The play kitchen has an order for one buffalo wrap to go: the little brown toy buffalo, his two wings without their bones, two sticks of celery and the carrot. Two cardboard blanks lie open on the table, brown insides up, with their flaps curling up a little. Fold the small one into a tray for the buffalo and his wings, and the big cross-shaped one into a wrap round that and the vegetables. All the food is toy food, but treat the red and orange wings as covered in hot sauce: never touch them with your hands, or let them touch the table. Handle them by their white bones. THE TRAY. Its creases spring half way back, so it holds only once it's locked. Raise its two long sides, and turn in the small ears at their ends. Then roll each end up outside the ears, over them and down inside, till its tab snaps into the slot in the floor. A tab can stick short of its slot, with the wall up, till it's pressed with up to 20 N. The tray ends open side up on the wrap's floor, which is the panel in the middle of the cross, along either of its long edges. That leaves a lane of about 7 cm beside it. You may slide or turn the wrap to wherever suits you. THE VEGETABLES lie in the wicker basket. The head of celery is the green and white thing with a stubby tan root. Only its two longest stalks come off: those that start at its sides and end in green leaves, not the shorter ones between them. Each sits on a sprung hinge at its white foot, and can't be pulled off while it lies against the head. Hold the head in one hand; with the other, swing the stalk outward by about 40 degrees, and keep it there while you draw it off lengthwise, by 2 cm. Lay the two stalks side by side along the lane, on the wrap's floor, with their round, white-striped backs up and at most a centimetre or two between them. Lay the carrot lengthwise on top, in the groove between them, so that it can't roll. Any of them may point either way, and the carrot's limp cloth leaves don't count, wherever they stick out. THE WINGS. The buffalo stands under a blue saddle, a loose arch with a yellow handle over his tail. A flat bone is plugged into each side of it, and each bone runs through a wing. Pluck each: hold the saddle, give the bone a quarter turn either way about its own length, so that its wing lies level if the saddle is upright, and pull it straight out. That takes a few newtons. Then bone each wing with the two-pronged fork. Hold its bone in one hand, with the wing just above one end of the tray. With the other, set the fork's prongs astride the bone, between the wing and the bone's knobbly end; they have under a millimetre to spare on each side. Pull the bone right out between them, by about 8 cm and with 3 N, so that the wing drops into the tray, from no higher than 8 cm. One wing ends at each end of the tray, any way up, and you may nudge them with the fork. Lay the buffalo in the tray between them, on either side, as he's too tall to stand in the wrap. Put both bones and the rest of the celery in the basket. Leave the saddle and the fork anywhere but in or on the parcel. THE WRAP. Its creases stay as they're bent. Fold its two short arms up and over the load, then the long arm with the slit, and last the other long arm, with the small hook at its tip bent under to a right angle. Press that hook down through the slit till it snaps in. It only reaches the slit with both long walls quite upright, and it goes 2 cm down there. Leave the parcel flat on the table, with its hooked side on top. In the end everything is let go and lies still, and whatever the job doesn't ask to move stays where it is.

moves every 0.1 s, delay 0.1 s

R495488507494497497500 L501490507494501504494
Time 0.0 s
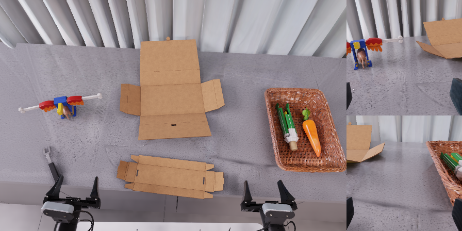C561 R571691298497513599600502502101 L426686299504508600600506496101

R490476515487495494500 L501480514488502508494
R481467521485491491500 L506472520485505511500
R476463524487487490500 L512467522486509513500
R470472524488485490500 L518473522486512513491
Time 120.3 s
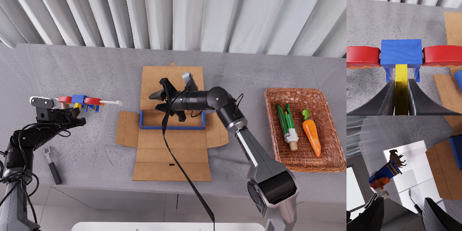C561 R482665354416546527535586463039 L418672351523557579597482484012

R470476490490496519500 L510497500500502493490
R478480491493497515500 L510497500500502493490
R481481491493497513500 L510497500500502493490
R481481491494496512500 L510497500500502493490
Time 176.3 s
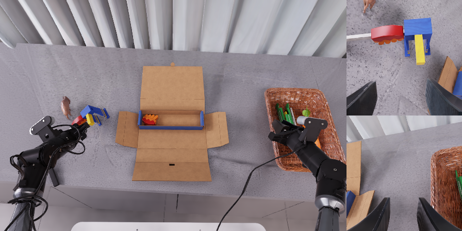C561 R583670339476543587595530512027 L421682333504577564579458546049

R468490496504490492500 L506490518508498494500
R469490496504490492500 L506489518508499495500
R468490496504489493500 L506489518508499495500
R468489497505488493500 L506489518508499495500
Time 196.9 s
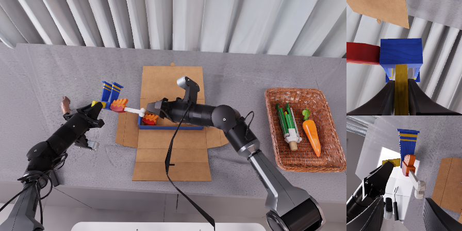C561 R484652341416541536551583522040 L440667353546520586415537537012

L501487502503499493490
L500487502503499493490
L499487502503499493490
L499488502503499493490
L500488502503499493490
L501487502503499493490
L501488502503499493490
L500488502503499493490
L499488502503499493490
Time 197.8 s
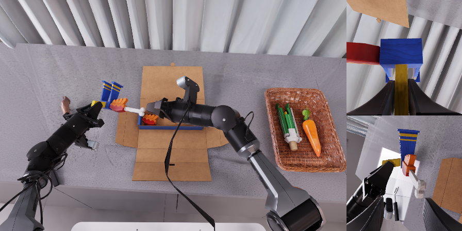C561 R484652340416541536551583523040 L440667354546520587415537537012

L500489501502499494490
L500489501502499494490
L500489501502499493490
L500489501502499493490
L500489501502499493490
L500488501502499493490
L500488501502499493490
L500489501502499494490
L500489501503499494490
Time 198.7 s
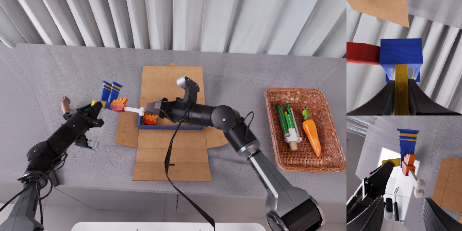C561 R484652340416541536551583523040 L440667354546520587415538537012

L500488501503499494490
L500489501503499494490
L500489501502499494490
L500489501502499494490
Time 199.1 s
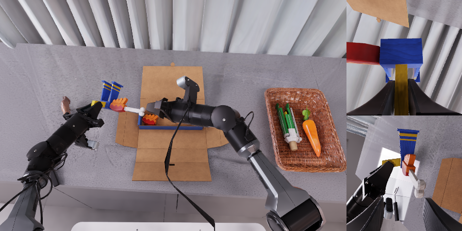C561 R484652340416541536551583523040 L440667354546520587415537537012

L500488501502499493490
L500488502502499493490
L500489501503499494490
L500489501503499494490
L500489501503499494490
L500489501502499494490
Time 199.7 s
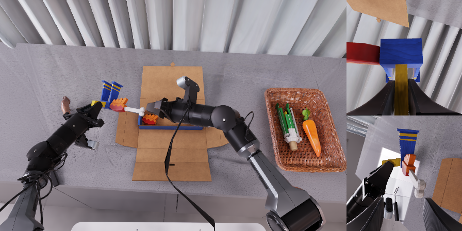C561 R484652340416541536551583523040 L440667354546520587415537537012

L499489501502499493490
L499489501502499493490
L500489501502499493490
R495508502495500506494 L501489501502499493490
R491517503490500512494 L501489501502499493490
R486524504487499516500 L500489501502499493490
R485528506486499516500 L500489501502499493490
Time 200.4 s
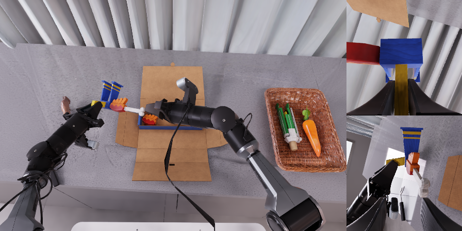C561 R482653340413536534544588519035 L440667354546520587415537537012

R490522506489500511500 L500489501502499493490
R491516505492499508500 L500489501502499493490
R490512502494498507500 L500489501502499494490
R489512500495497506500 L500489501502499493490
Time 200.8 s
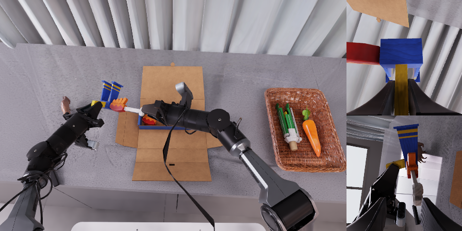C561 R478659343410528534533594510035 L440667354546520587415537537012

R491511497495497504500 L500490501502499494490
R491508496496496502500 L500490501502500495490
R489507493497495501500 L501490501502500495490
R487506493498495501500 L501490501502500495490
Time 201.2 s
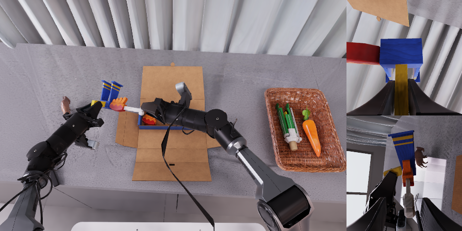C561 R477661346410526536530595506035 L440667354546519587415538536012

R486503494498495502500 L501491501502500495490
R487501494498495502500 L501491501502500495490
R490500493499495502500 L501491501502500495490
R493499492499495502500 L501491501502500495490
